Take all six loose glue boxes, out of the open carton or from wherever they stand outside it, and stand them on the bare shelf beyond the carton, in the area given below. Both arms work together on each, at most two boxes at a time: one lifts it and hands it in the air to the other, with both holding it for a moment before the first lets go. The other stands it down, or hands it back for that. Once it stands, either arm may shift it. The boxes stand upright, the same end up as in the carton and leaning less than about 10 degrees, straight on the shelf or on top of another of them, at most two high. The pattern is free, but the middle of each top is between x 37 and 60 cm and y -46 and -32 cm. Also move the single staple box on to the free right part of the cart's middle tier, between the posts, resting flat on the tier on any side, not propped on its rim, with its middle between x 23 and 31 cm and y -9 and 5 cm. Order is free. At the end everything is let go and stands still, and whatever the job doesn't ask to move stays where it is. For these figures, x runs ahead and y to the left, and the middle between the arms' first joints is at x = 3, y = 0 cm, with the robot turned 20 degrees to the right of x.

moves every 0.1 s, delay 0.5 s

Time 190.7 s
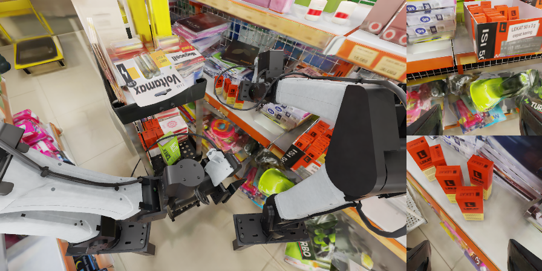C552 R546602380497563578599510495061 L527607302584526548550501413065

R522479476506510500500
R523481477506510499500
R526484473504511498500
R531483467505512497500
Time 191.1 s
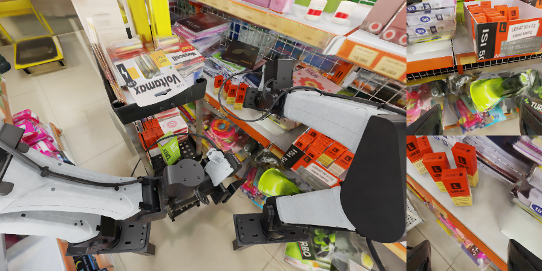C552 R551602370503562578599510488061 L527607302584526548550501413065

R524481477506509498500
R525484477505509497500
R528487474504510496500
R533487469504511495500
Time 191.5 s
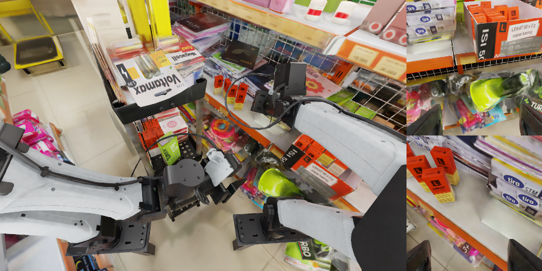C552 R558598361512560579597510478061 L527607302584526548550501413065

R524486478505508496500
R525489479504508495500
R530493477502510495500
R537493473502512494500
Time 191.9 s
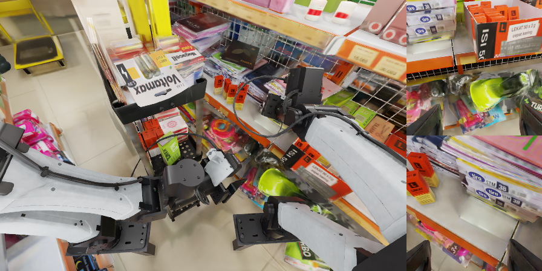C552 R566595353522557579594508468061 L527607302584526548550501413065

R526491481502508494500
R526496487502507495500
R532501491501508495500
R540503491502510495500
